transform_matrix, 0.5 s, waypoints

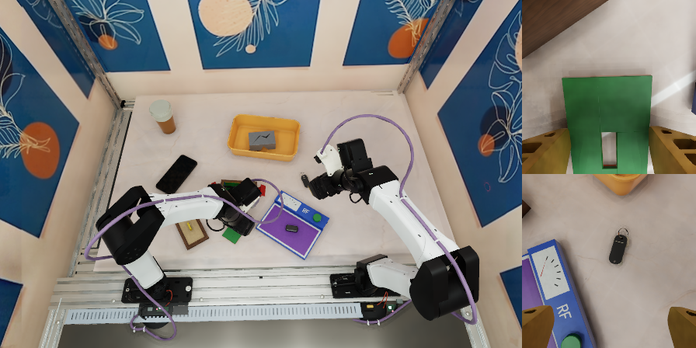R 276 -198 151, 48 30 -83, 52 -85 0, 74. L 199 68 15, 15 -11 -98, -56 -83 1, 52. Camera -172 -12 961, 51 0 -86, -2 -100 -2
right matrix: 0.706 0.520 0.480 0.276 0.428 -0.854 0.296 -0.198 0.564 -0.004 -0.826 0.151; gripper: 0.074
left matrix: 0.812 -0.564 0.147 0.199 -0.554 -0.826 -0.110 0.068 0.183 0.008 -0.983 0.015; gripper: 0.052

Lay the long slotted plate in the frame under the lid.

right matrix: 0.706 0.521 0.481 0.276 0.427 -0.854 0.297 -0.198 0.565 -0.004 -0.825 0.151; gripper: 0.075
left matrix: 0.929 -0.345 0.133 0.187 -0.343 -0.939 -0.038 0.108 0.138 -0.011 -0.990 0.068; gripper: 0.047
